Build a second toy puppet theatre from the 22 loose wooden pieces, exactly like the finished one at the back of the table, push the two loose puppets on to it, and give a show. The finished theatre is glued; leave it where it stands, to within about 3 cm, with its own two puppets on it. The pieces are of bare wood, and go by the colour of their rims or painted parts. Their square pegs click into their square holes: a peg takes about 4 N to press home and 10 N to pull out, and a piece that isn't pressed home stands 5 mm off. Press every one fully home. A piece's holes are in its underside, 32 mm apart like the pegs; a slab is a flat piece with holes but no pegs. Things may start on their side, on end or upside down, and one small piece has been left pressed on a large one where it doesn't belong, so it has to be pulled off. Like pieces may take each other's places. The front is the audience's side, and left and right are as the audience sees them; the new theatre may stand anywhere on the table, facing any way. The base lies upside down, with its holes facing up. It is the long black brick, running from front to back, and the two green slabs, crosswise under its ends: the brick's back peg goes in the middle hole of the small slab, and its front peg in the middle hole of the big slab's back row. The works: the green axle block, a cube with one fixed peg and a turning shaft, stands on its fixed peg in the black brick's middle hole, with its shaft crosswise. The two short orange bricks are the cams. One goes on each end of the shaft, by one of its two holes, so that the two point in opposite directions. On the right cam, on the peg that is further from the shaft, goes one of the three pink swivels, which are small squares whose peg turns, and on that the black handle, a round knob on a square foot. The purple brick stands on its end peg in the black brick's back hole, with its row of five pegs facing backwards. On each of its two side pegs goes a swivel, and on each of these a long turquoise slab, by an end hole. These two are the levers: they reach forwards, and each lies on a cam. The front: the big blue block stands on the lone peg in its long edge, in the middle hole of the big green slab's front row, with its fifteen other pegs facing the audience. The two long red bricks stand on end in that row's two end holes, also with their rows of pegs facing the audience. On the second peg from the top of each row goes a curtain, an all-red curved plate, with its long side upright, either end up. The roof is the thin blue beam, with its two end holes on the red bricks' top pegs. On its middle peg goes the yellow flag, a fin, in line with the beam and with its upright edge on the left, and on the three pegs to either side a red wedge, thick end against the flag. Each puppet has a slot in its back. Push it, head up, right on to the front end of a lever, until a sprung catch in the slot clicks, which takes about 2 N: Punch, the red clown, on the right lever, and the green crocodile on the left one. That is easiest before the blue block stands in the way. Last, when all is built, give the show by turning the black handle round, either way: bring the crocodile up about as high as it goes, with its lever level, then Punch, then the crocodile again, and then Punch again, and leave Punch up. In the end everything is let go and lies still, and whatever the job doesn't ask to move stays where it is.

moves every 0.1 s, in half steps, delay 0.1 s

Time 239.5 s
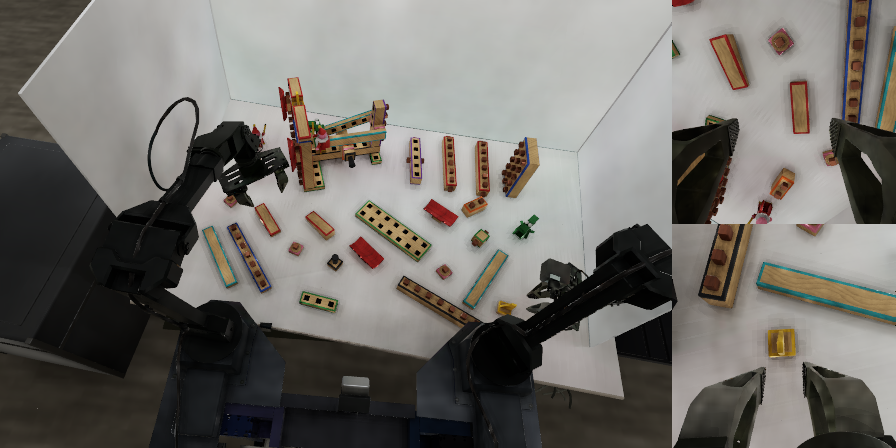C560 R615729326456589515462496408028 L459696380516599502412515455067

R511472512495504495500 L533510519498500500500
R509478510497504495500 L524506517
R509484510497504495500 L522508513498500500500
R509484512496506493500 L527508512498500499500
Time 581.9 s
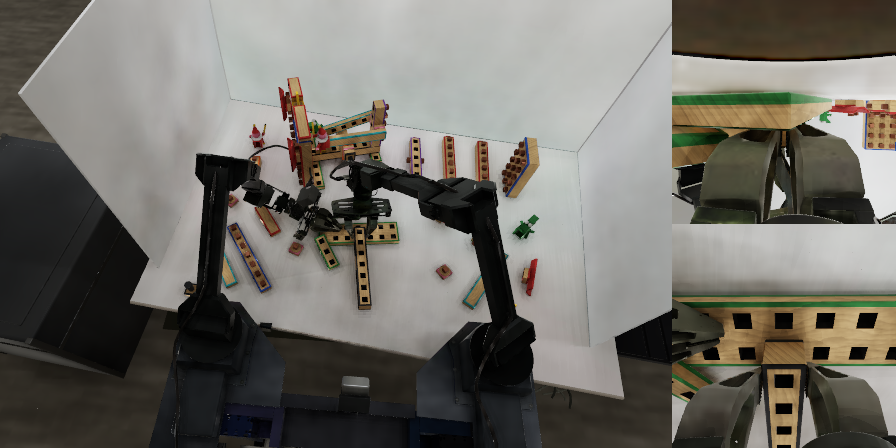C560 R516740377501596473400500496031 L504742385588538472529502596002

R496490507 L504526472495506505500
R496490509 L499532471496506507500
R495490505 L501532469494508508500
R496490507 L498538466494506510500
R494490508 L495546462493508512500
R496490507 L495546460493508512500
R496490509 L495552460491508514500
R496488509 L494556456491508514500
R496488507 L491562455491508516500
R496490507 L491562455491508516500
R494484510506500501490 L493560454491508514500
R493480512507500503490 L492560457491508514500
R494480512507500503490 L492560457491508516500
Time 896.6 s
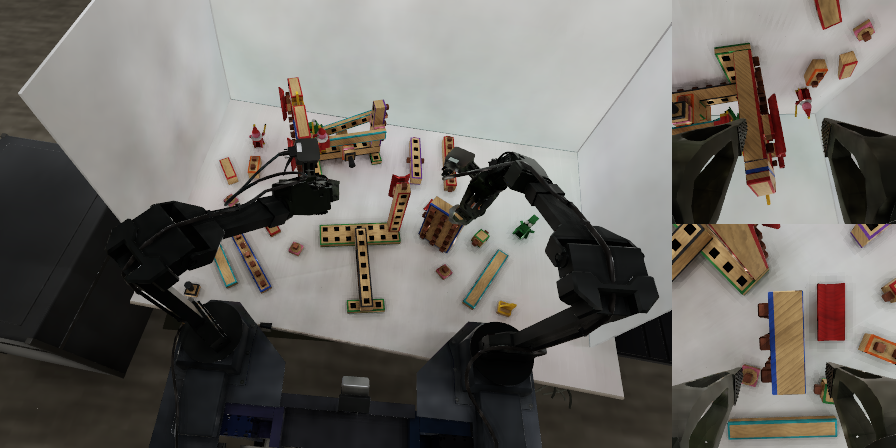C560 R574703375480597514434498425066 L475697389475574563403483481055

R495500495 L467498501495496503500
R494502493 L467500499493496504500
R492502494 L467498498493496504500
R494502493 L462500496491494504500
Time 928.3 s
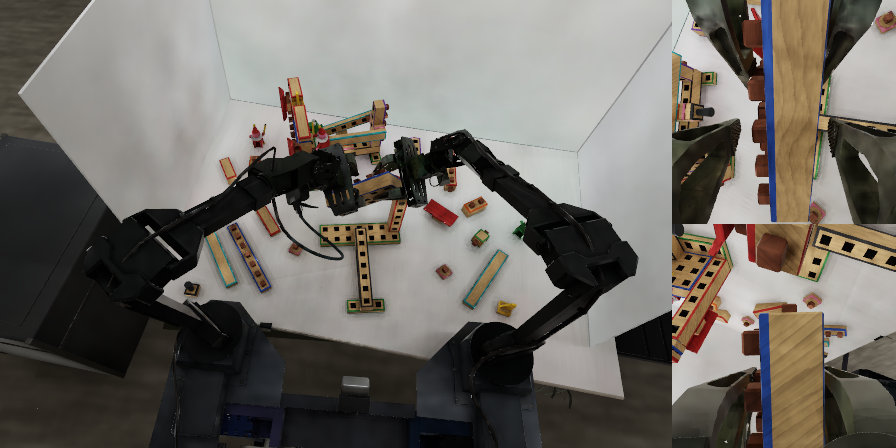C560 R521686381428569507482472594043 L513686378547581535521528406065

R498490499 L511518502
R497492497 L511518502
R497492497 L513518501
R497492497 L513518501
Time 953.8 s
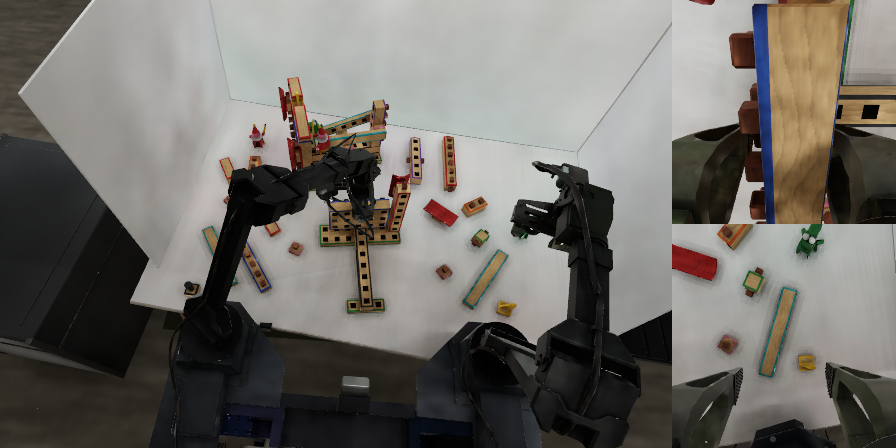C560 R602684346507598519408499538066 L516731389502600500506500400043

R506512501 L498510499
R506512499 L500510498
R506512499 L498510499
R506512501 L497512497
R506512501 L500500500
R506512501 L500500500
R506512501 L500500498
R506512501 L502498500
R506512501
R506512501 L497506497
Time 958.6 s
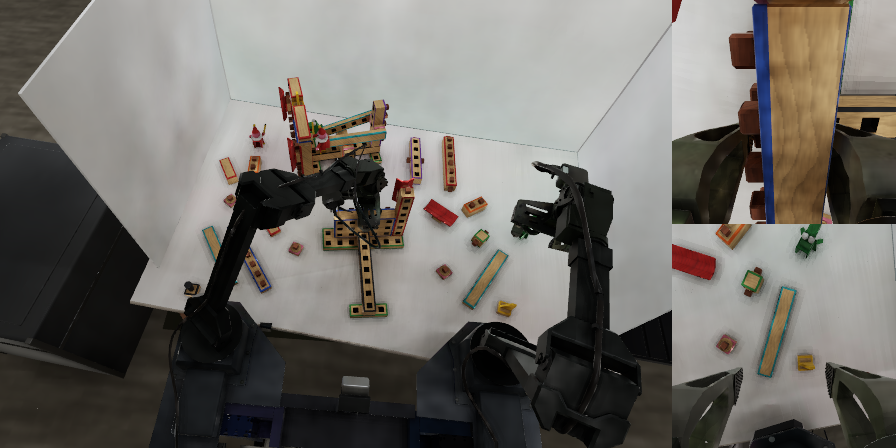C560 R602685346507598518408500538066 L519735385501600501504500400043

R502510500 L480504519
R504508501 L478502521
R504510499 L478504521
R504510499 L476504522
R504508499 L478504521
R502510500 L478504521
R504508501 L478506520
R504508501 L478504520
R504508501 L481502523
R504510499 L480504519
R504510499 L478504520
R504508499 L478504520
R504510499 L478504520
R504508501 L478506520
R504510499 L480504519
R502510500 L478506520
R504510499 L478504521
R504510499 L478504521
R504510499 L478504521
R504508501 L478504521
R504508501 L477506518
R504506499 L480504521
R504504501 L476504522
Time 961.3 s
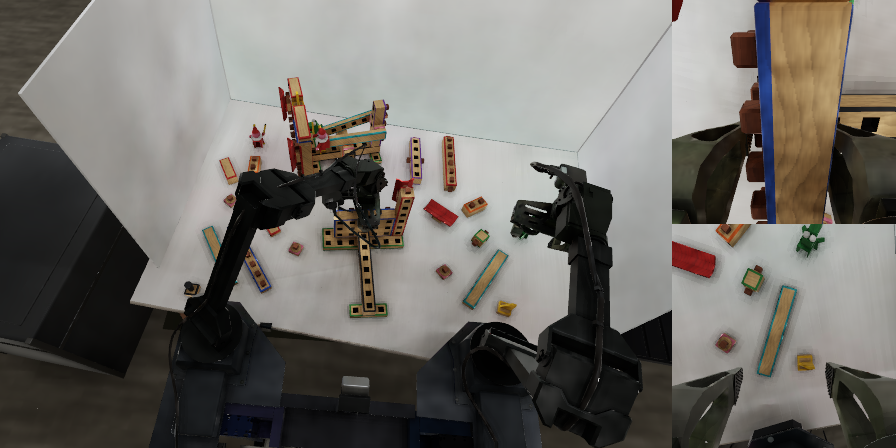C560 R602686346506598517407500536066 L518735385501600501505501400054

R495510532499484502500 L488502511
R494508536500482502500 L491504506
R495510538500480502500 L495502505
R495510538502480500500 L494502508
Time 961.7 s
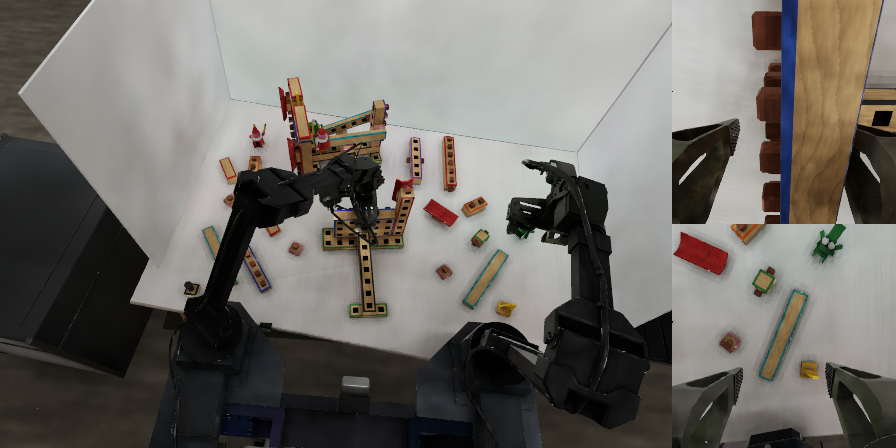C560 R601688351503599516404498527066 L517735387500600501506501400066

R496506534502486500500 L494504508
R493508530502486501500 L495494505
R493512532500482502500 L496482507
R494512536500482500500 L500470510504500499500
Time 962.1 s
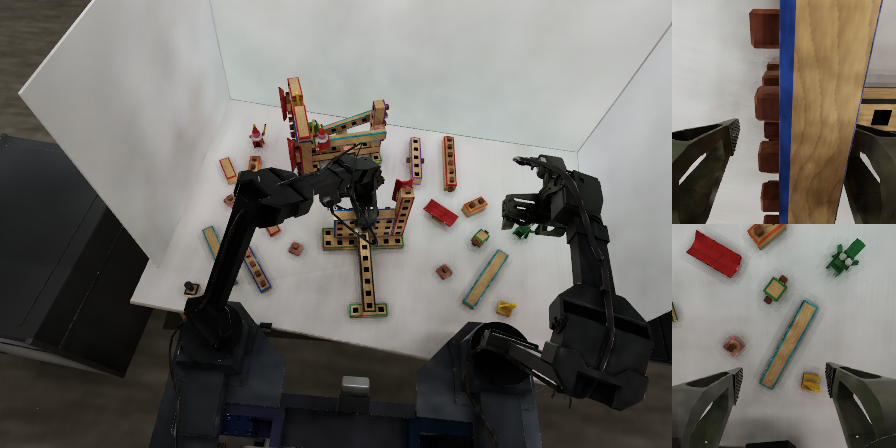C560 R599690355500599517401498517066 L517735386500600501506501400066

R492510537502482500500 L501460514
R492510537502482501500 L506452515505500495500
R492512537502482501500 L506452515505500495500
R492514535502482501500 L503454514
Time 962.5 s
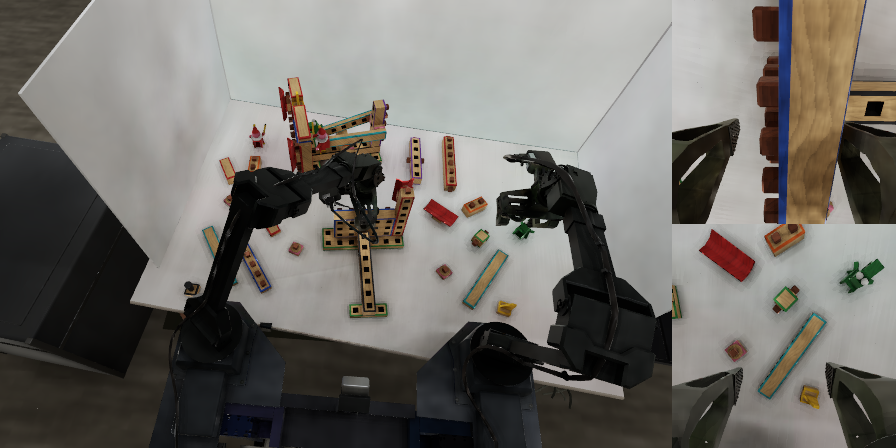C560 R598693360498598517400497505066 L517731386499600501506501400066

R490512535502482501500 L501452514
R490512535502482501500 L501454514
R490514535502482500500 L501454514
R492510529502488500500 L499462515
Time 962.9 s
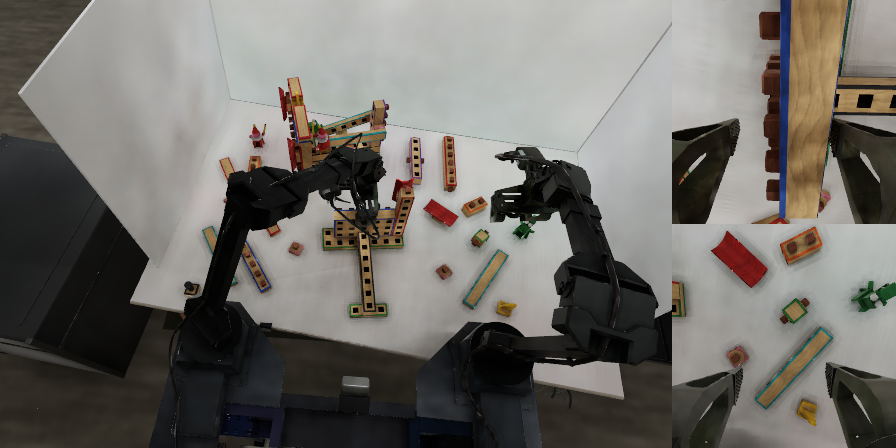C560 R596696365495598517400496494066 L517726386500600501506501400066

R492510527502488500500 L495462515503502497500
R490512529502486501500 L490464517
R489516531502484501500 L488460519503504497500
R489514533504482501500 L487460515503506497500
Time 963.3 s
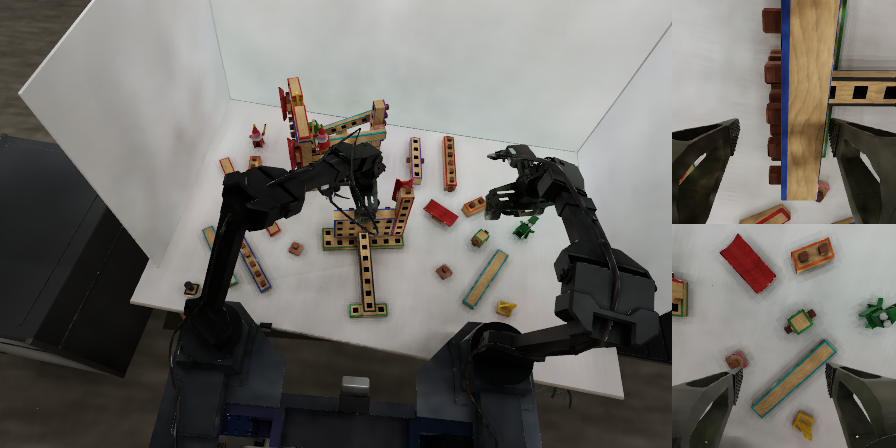C560 R595699369493598517401495486066 L516723387500600501505501400066

R490514535504482501500 L486460518503506497500
R489510531504486501500 L488464517
R490512527502488500500 L485468516503506497500
R490512529504488499500 L478466520505508497500
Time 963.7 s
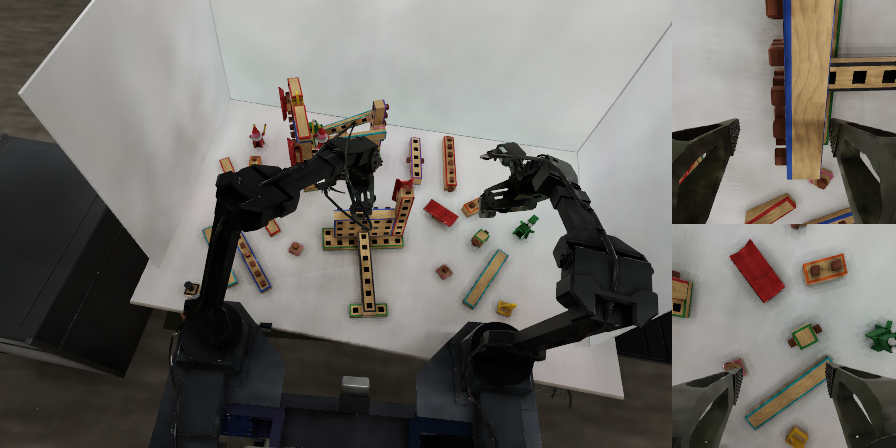C560 R593702373491598517403495476066 L513719388499600500502500400066

R488516527502486501500 L472466519505508497500
R490514529504486501500 L465470516503508497500
R488514527504486501500 L466474512502508500500
R488516527504486499500 L464474514502508500500
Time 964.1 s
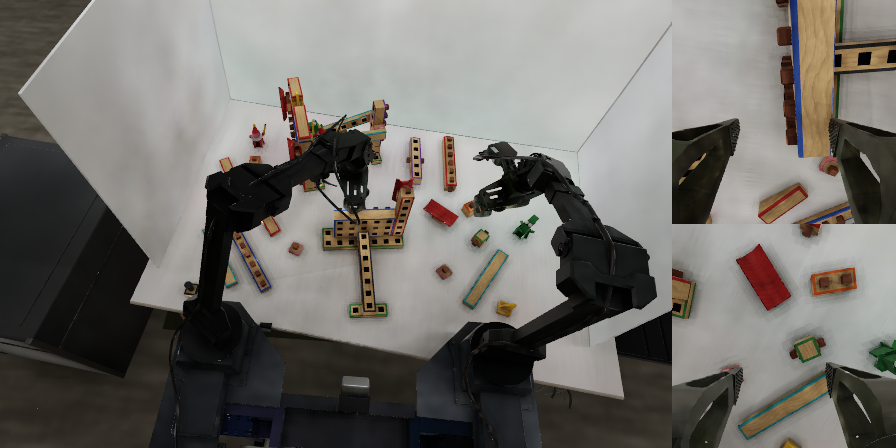C560 R591705376489598517405495468066 L510715390501600502496502400066

R490512527502488500500 L468476512502506500500
R489514523502488501500 L468476512502508500500
R489512525504488501500 L465476510502510500500
R487514526504488501500 L463478509502510500500
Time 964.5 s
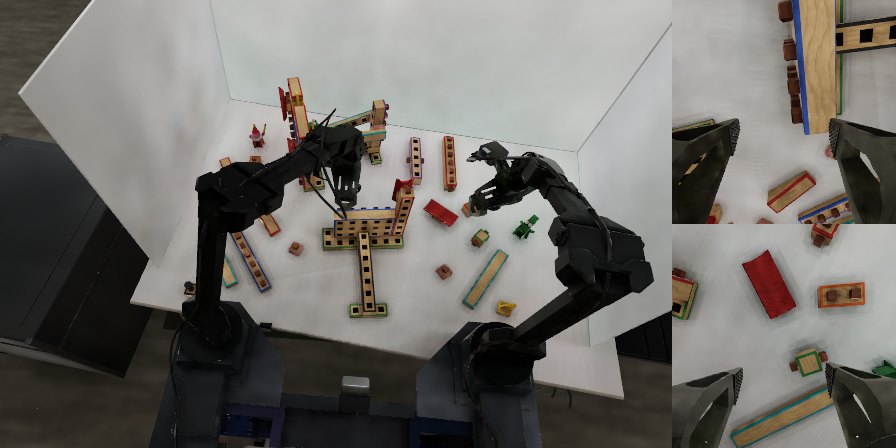C560 R590709380487598517408495461066 L505712391501600502491502400066

R487514524502488500500 L461478509502508500500
R487514524502488500500 L463478509504510499500
R487514526504488501500 L461478509502510500500
R489516525504488501500 L460480511502508500500
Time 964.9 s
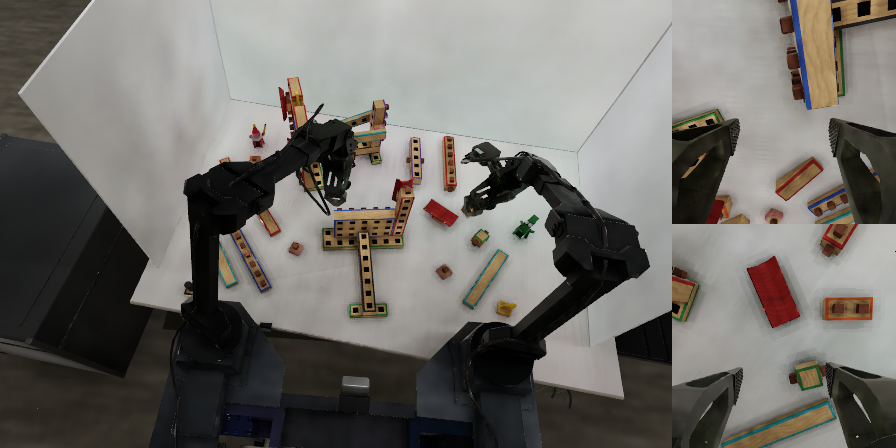C560 R588712382486598516411495454066 L500709392502600503484503401066

R492512520504490499500 L467484510502506500500
R488512519502490500500 L469482507502508500500
R489516521502490501500 L466482506502510500500
R487516522504488501500 L461482507502508500500
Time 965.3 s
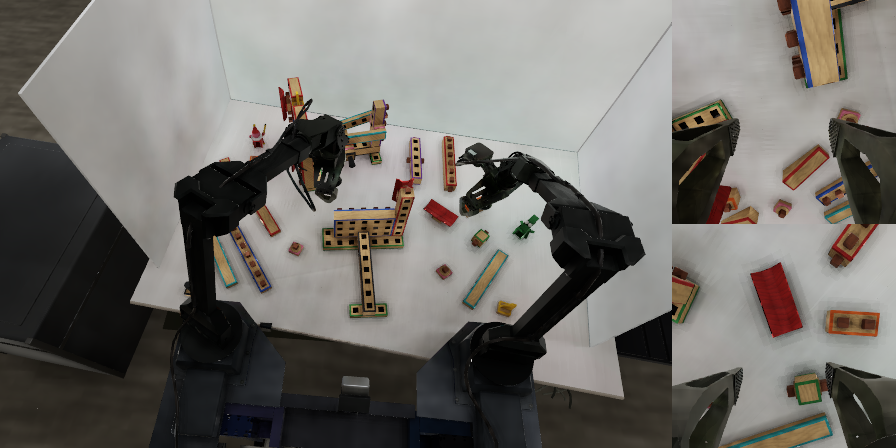C560 R586715385485598516415495448066 L495707393502600503479504402066

R487516524504488501500 L461480507504508499500
R487516524504488499500 L463480507504510499500
R487516524504488499500 L463480507504510499500
R487516522504488499500 L460482505502510500500
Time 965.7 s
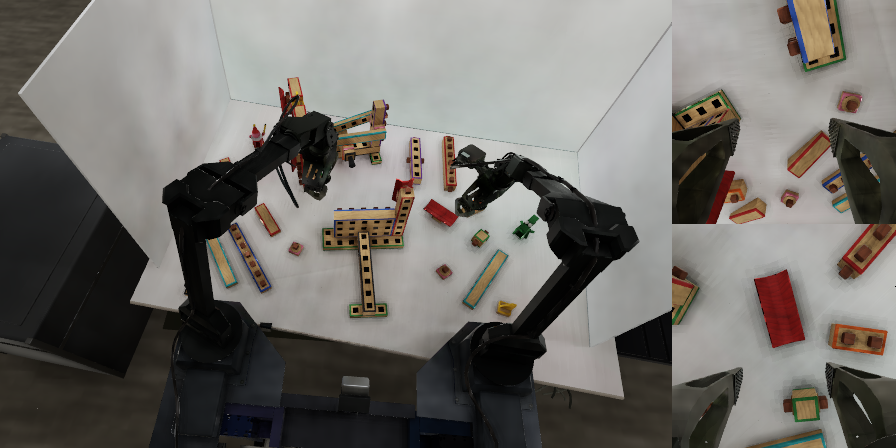C560 R584719388484597516419496442066 L490705394502600504473505404066

R490512519504490501500 L466486506502508500500
R490512519504490501500 L468484503502508500500
R488516519504490501500 L466484502502508500500
R484520520504488499500 L463484500504510501500
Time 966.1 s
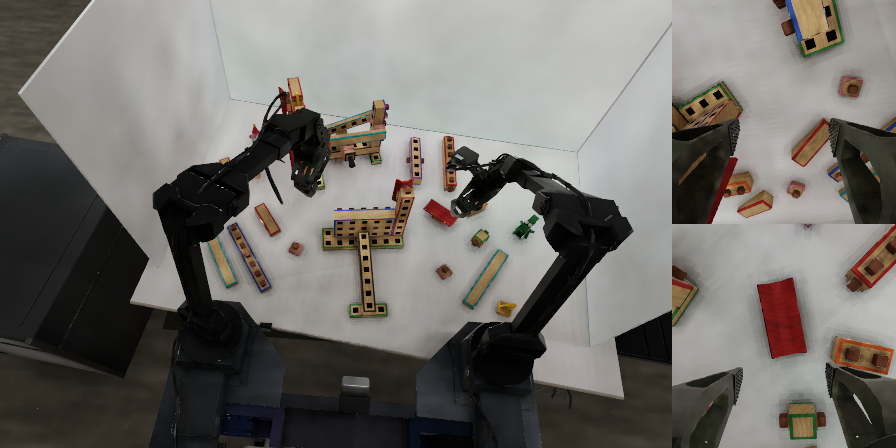C560 R583723390482597516423496437066 L485703394503600505468506406066

R487520522504488499500 L459486499502510501500
R484522518502488500500 L461484501502510501500
R486520520504488499500 L459486501502510501500
R484520520504488501500 L459486501502510501500
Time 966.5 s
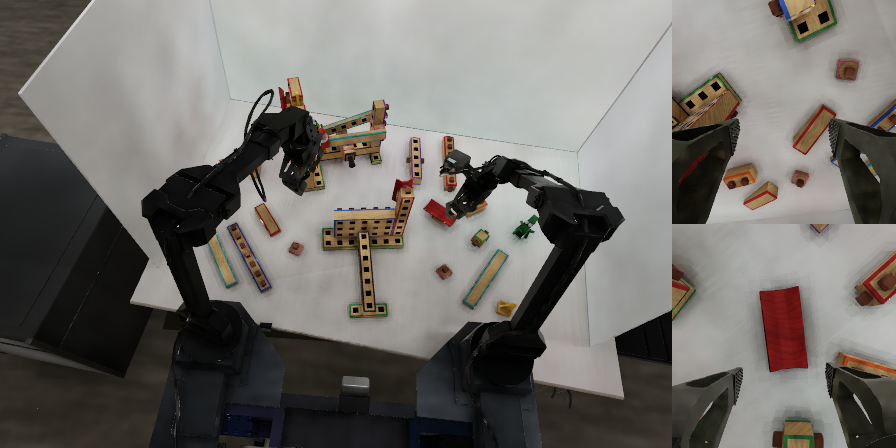C560 R580728392482597515427497431066 L480700394503600506462506408066

R488514517504490501500 L466488502502508501500
R491512514502494500500 L467490498502508501500
R493512512 L464490496502510501500
R492516510 L460488497502512501500
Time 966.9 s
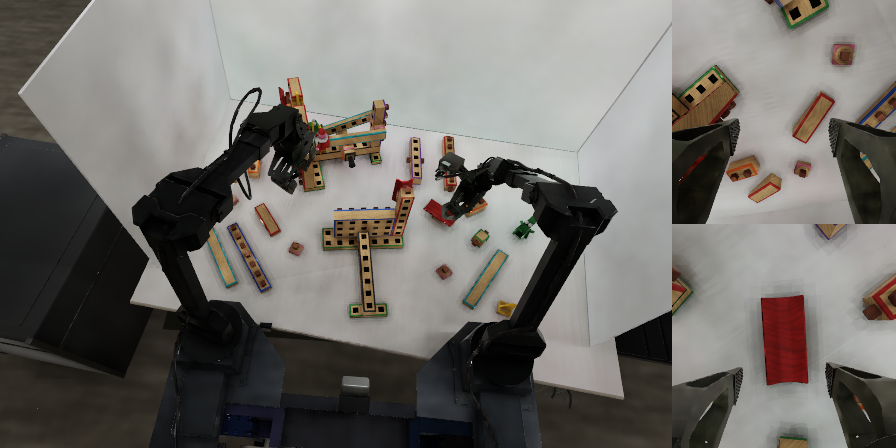C560 R579731394481597515431497428066 L475698393503600506456507410066

R494514510502498500500 L458488497502512501500
R493514512 L458488497502510501500
R494514512502496501500 L462488496502510501500
R494512512 L462488496502510501500
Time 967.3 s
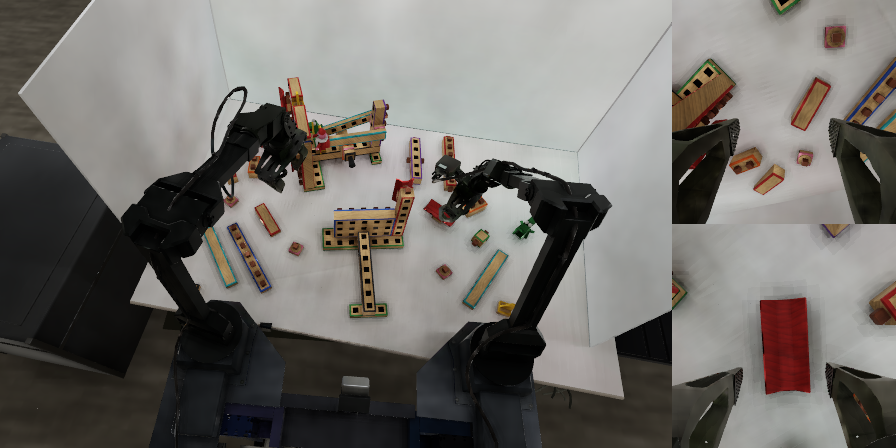C560 R578735394481597514432497427066 L469696393504600507450508414066

R494510512 L468492495502508501500
R496504507 L466492494502508501500
R496498507 L466492494502510501500
R499494506 L461492493502510501500
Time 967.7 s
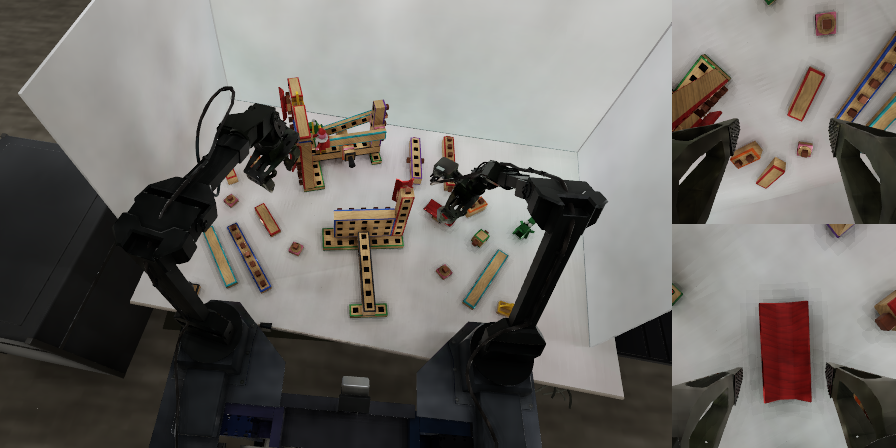C560 R577737395480597514432497426066 L464695391504600508445509417066

R499494506 L459490493502510501500
R499494504 L461492491500512502500
R501496504 L463492490502512501500
R499494506 L463492490502512501500
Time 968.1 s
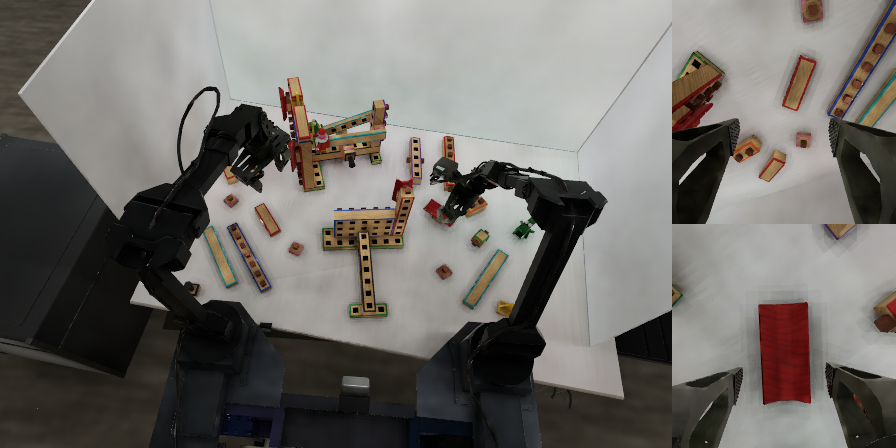C560 R577737395480597515432497426066 L459693390504600509439509422066

R497496505 L470494493502508501500
R499496502 L470496493502508501500
R499496502 L469494489502510501500
R499496504 L466496487501512504500
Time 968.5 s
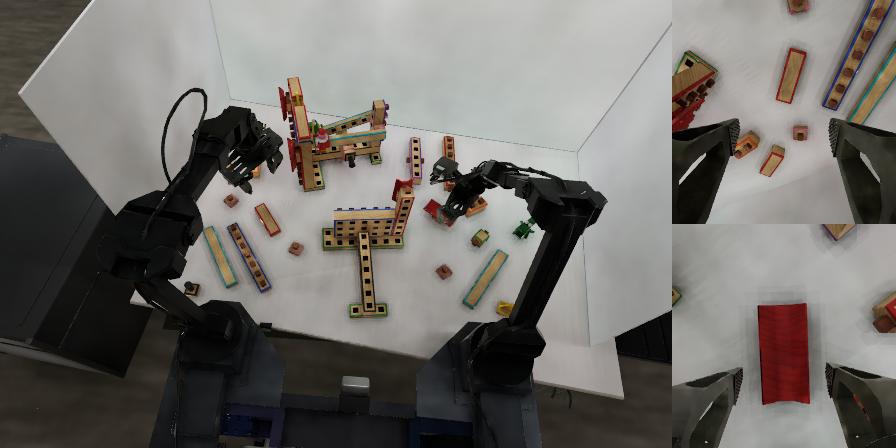C560 R577737395480597515432497426066 L454692388504599510434510426066

R499496502 L464494488503512503500
R496498501 L464496488501512504500
R499496504 L462496488501512504500
R499496502 L462498486501512504500
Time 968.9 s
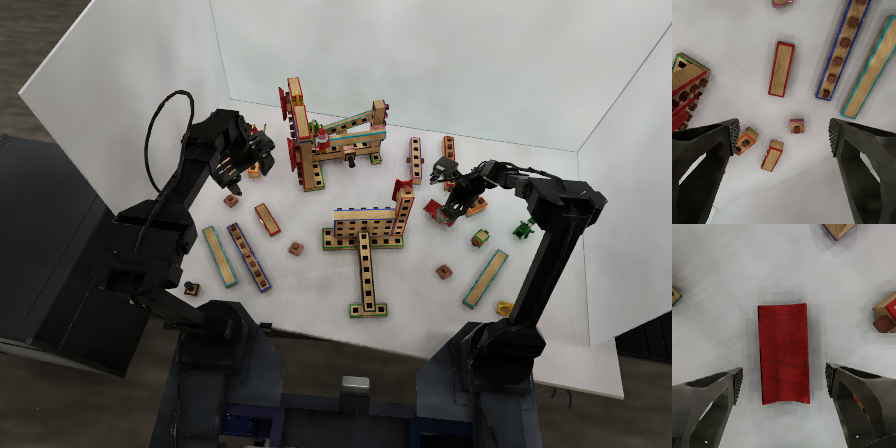C560 R577737395480597515433497426066 L449690386503599511428510431066

R501496504 L471500490500506502500
R499496502 L473500490500506502500
R497498503 L472500486500510502500
R499496502 L469500483501512504500
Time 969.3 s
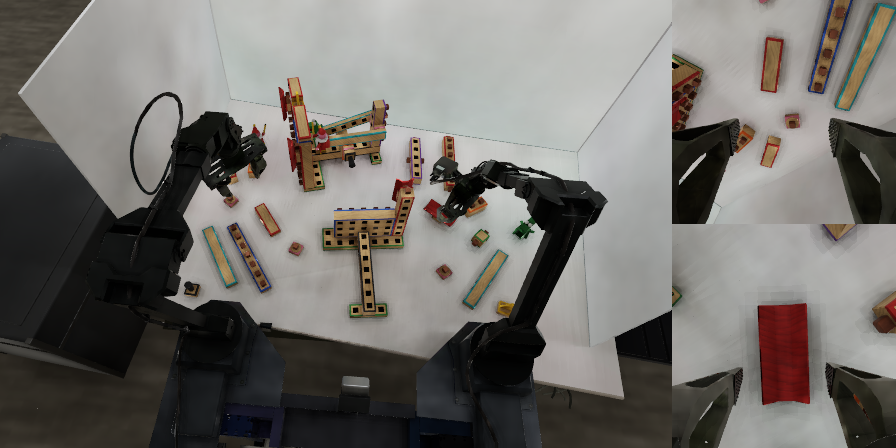C560 R577737395480597515433497426066 L445689384503599512424510436066

R499496502 L467500481501512504500
L463498482501512504500
L465500481501512504500
L470500484500510502500
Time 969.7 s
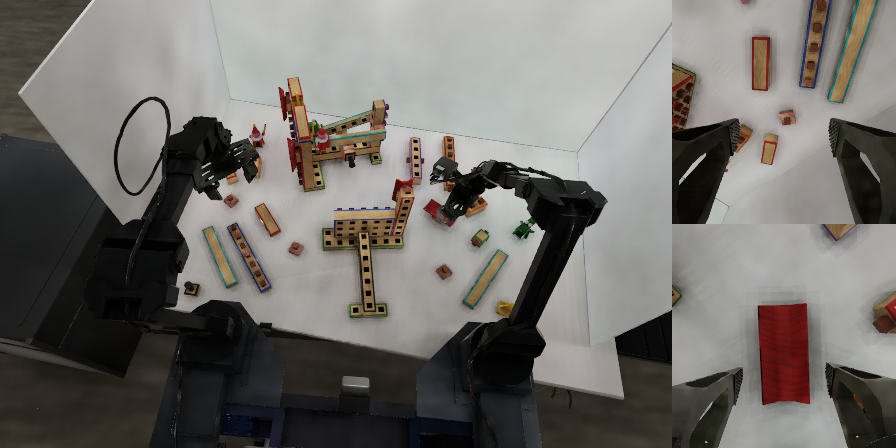C560 R577737395480597515433497426066 L440688380502599513419509442066

R499498502 L472502484501512504500
R499496502 L471502480499512504500
R499496502 L468504477499512504500
R501496504 L468504477499512504500
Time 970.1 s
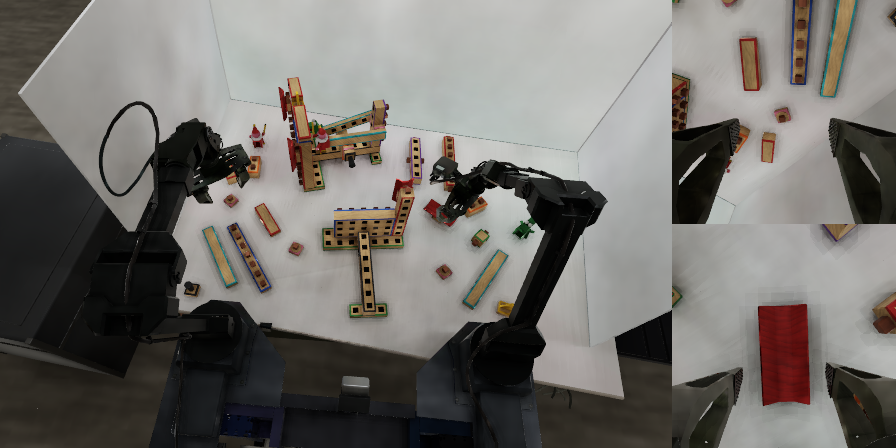C560 R577737395480597515433497426066 L436687377502599514415509449066

R501494504 L468502479501512504500
L468502479501514504500
L476504483499510502500
L480506484499508504500
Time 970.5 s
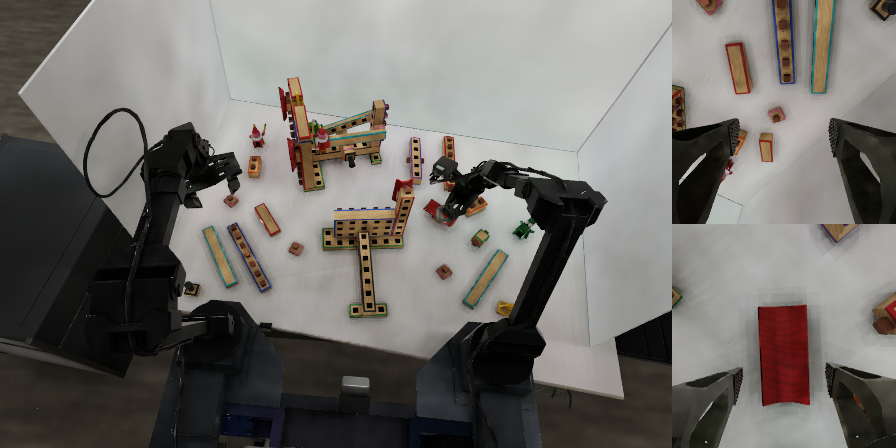C560 R577737396480597515433497426066 L432687373501599515410507456066

L480506484499510504500
L479508480499512504500
L477506481499510502500
L480506484499508502500
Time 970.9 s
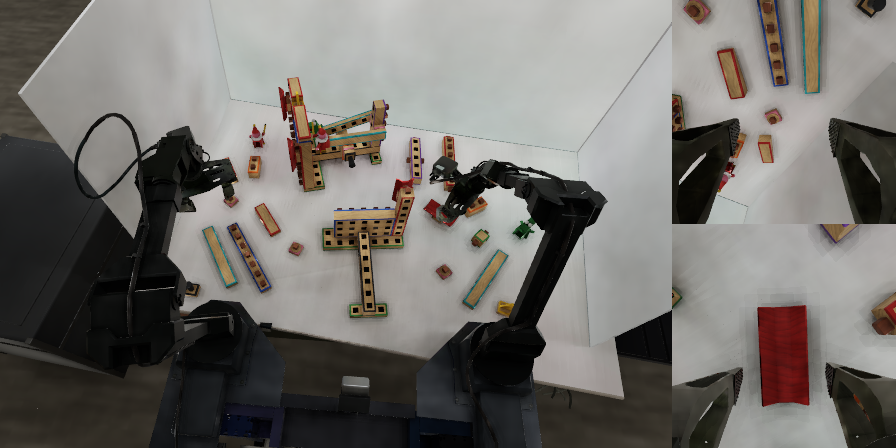C560 R577737396480597515433498426066 L429687370500599515408506462066

L484508485499506502500
L484508485499508502500
L483506490499508502500
L483508490499506502500
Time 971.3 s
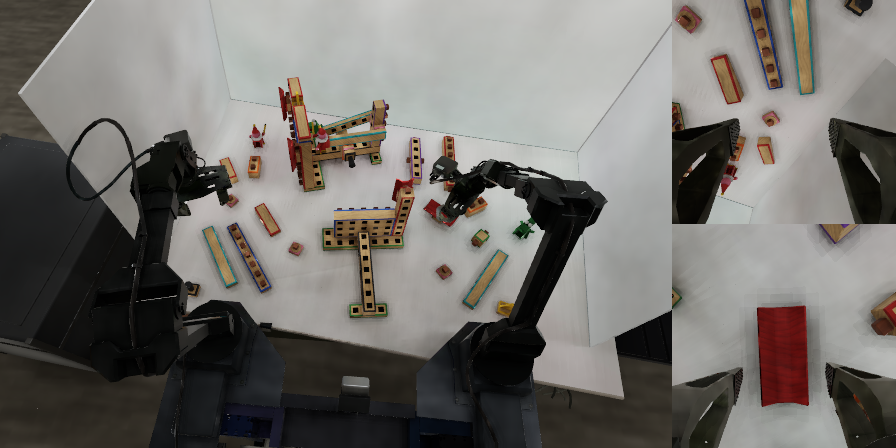C560 R577737396480597515433498426066 L427687367499599516406504467066

L488508491
L490506492499504502500
L490508492
L490508492499506502500
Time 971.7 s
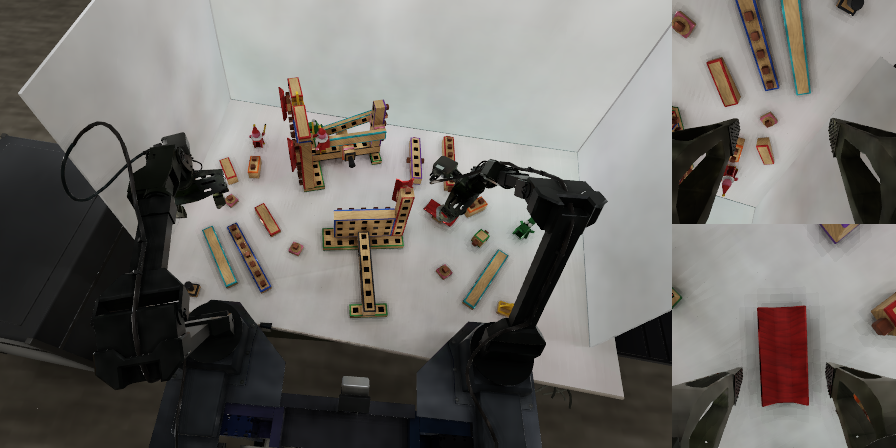C560 R577737396480597515433498426066 L425687366499599516405504470066

L488506493499506502500
L488508493498504500500
L486506493499504502500
L488508491499504502500
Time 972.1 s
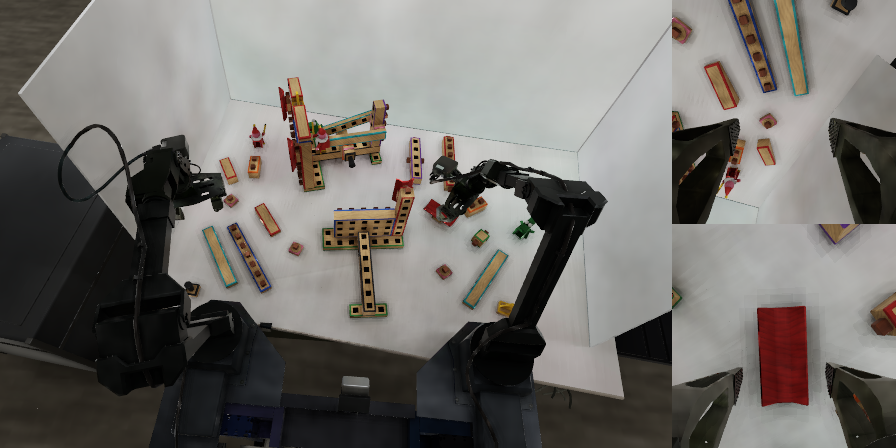C560 R577737396480597515433498426066 L424687364498599517404503473066

L489508490498506500500
L488508493
L490508492498504500500
L493508496
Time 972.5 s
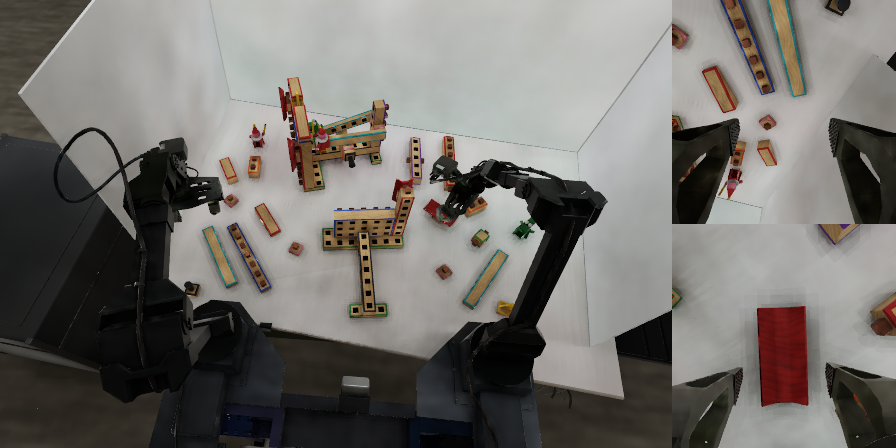C560 R577737396480597515433498426066 L423687363498599517403502476066

R501504498 L493508497
L496508499
L496508499
L497506503
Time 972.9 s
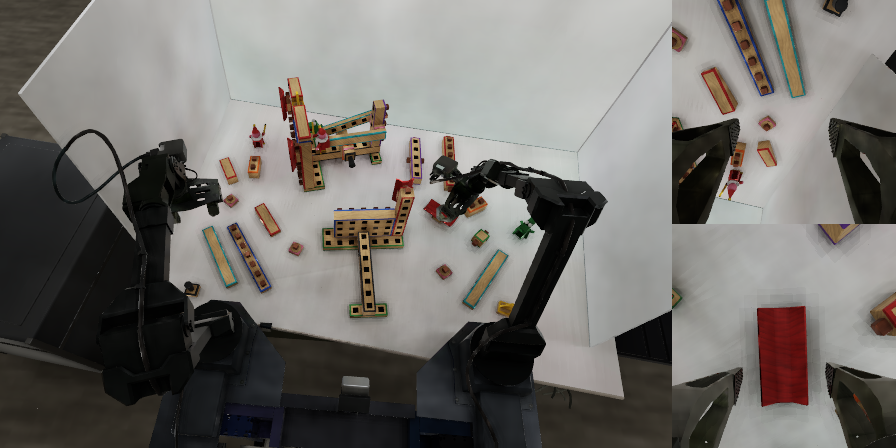C560 R577737396480597515433498426066 L423687362498598517403502477066

L494506501
L495506503
L497508503
L494506501
L495506503
L494508501
L497506503
L496508501
L497506503
L496506501
L496508501
L497506503
L496508501
L496508501
L496508501
L497506503
L495506503
L494506501
L497506503
L495508503
L496506501
R493514496501502496500 L496508501
R488528491499504494500 L496508501
R485524489 L495506503
R484528493 L496508501
R487530499498498500500 L496508501
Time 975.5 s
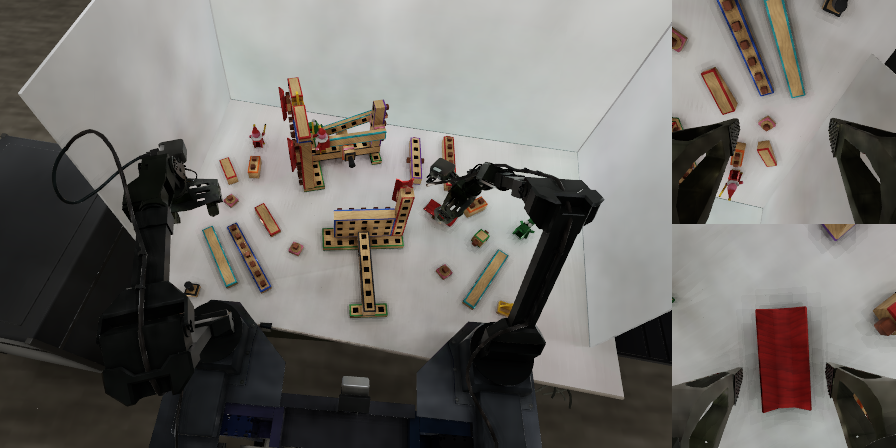C560 R576739396483597517431500427066 L423687362498598517403502477066

R488524503 L497506503
R489520505 L495506503
R489518507 L495508503
R488516509 L497506503
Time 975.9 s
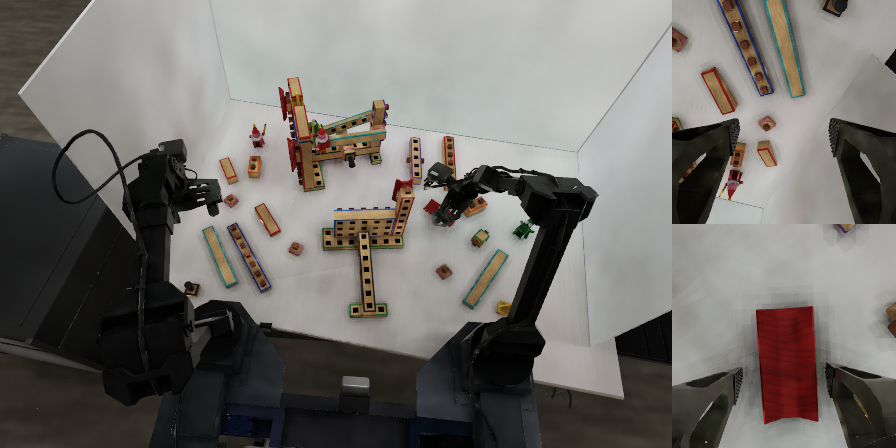C560 R575743396483597515431499428066 L423687362498598517403502477066

R488516511502498501500 L496508501
R488514509 L496506501
R489516507 L497506503
R491510506 L495508503
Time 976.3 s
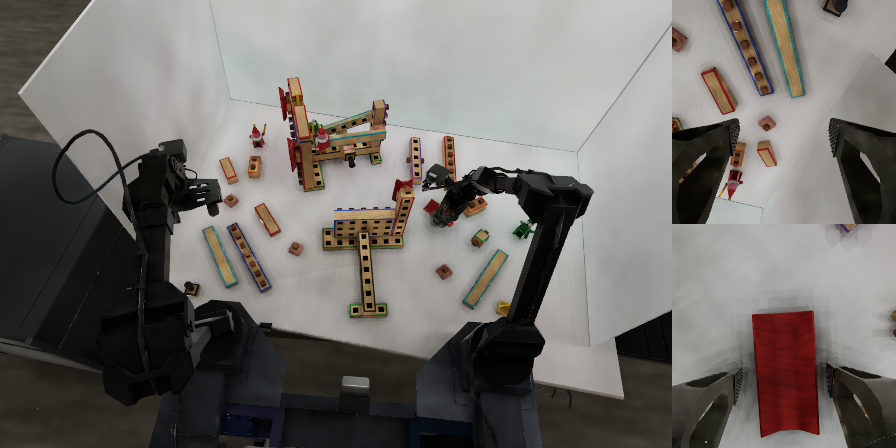C560 R575746397482597516431499428066 L423687362498598517403502477066

R489506505 L497506503
R491502504 L496506501
R492502502 L497506503
R492502502 L496508501
R492502502 L496506501
R493502504 L496508501
R492502502 L497506503
R494502501 L496508501
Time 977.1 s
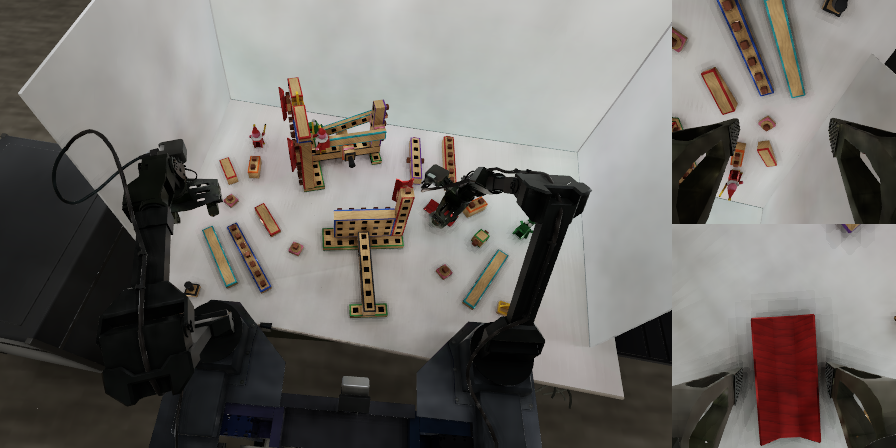C560 R574747397482597516431499428066 L423687362498598517403502477066

L496508501
L496506501
R496502501 L496508501
R496500501 L495506503
R494498501 L496508501
L496508501
L494506501
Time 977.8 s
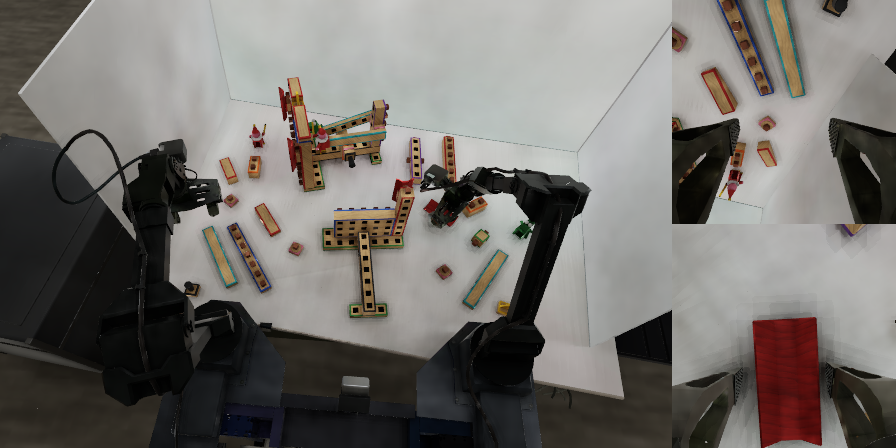C560 R574747397482597516431500427066 L423687362498598517403502477066

L497506503
L496508501
L497508503
L497508503
L497506503
L496508501
L494506501
L496508501
L497506503
R500498502502500500460 L497506503
R502500501500500498460 L494508501
R502500500500500498460 L494506501
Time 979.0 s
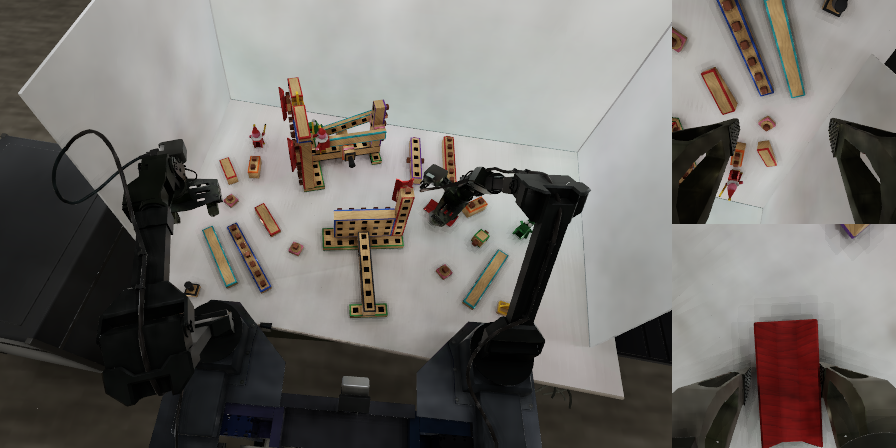C560 R574747397482597517432500427048 L423687362498598517403502477066

R500502498500500500460 L497508503
R504500501500500500460 L495506503
R500502498500500500460 L496506501
R501504498 L497506503
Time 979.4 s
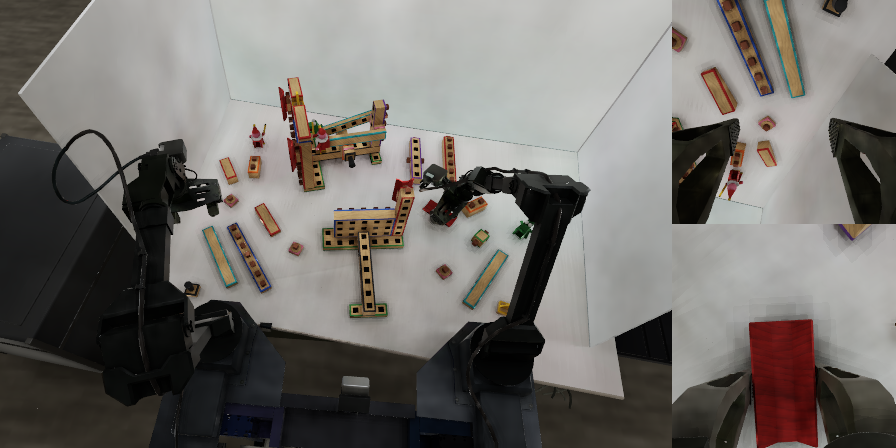C560 R573747398482597517432500427043 L423687362498598517403502477066

L497508503
L496508501
R501502496 L496508501
L497506503
L495506503
L497506503
L497506503
R501502498 L496508501
L497506503
R501502498 L496506501
L496506501
L495506503
R501502496 L497506503
R503502495 L497506503
L497506503
L496508501
L497506503
L496508501
L496508501
L496506501
L495506503
L497508503
L496508501
L497508503
R499488502 L497506503
R499476504 L496508501
R501468506 L495506503
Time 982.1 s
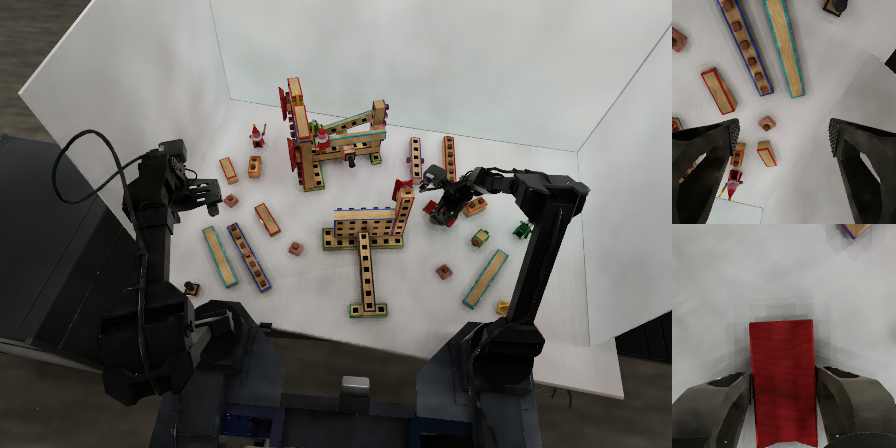C560 R574747397482597516432500427043 L423687362498598517403502477066

R500466508 L497506503
R501464512 L497508503
R503464512506502501490 L495506503
R501472512506502499490 L497508503
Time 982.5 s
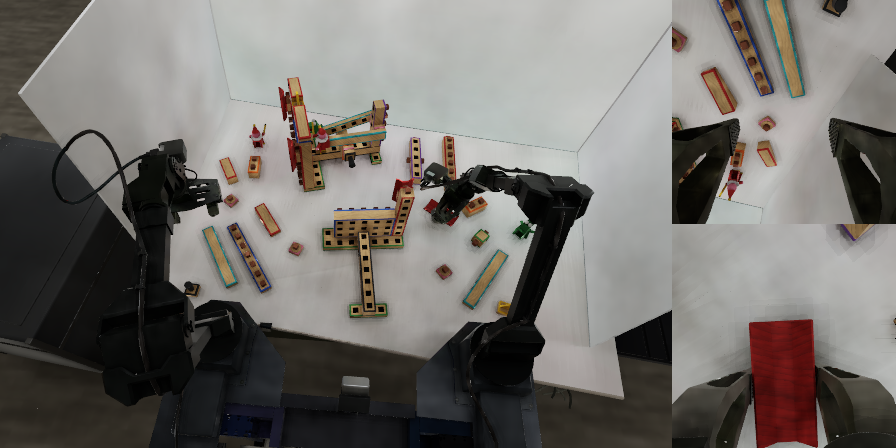C560 R573743396482597515432499426043 L423687362498598517403502477066

R501480512 L496508501
R502486508 L496506501
R500486508 L497506503
R500486508 L496508501
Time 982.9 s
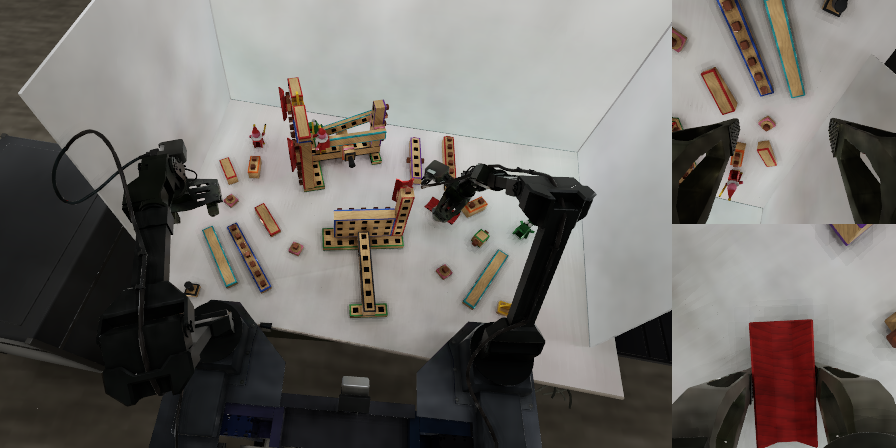C560 R574742397483597516432500426043 L423687362498598517403502477066

R496486507 L497508503
R498486509 L497506503
R498488509 L495506503
R496488509 L496508501
R497488507 L497506503
R498486509 L497506503
R497488507 L496508501
R498486509 L497506503
R497486507 L495506503
R498488509 L496508501
R498488509 L496508501
R498488509 L497508503
R498486509 L496508501
R498486509 L497506503
R498488509 L497506503
R497488507 L496508501
R498488509 L496508501
R498488509 L497506503
R498486509 L496506501
R498486509 L496508501
R504476507502504501490 L504506509498498499487
R507466503503506503490 L514502517499494494487
R512458499501506504490 L522502524500492492493
R514462497500506502490 L523496528501494494500
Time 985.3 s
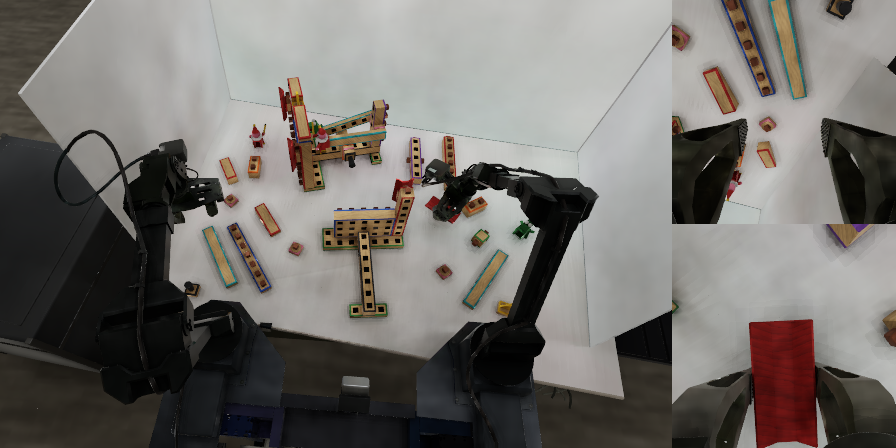C560 R574740396482597516432499427043 L424687362499599517403504474054

R517468492499512504490 L523496529501492494500
R516472490499514504490 L526496531502490491500
R517474486497516507490 L525496529502488491500
R519474483497516507490 L526494531502488491500
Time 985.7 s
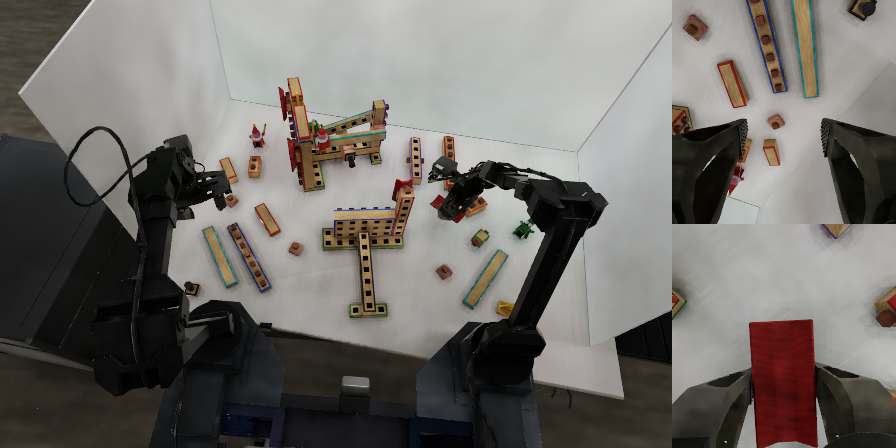C560 R576736394481597515428496431043 L429687365503598518406508468054

R517472484497516507490 L528494531502490491500
R517476486497514507490 L523494528503492493500
R513476487497514507490 L525496527502492491500
R515476486497516507490 L527496527500490492500
